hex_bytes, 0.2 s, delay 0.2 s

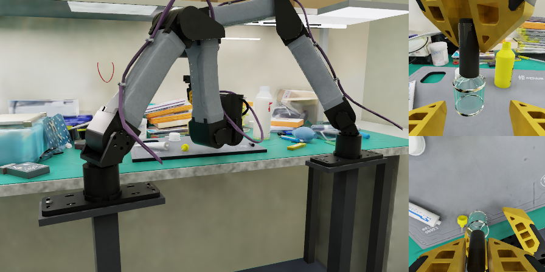R -13 96 972, -3 100 1, 98 3 -17, 16. L -3 156 949, -39 3 92, 92 1 39, 55. Camera 238, 0 19 98, 100 1 0

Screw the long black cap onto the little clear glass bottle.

82472288680682380EFDE85D6E371A81E7FF824670
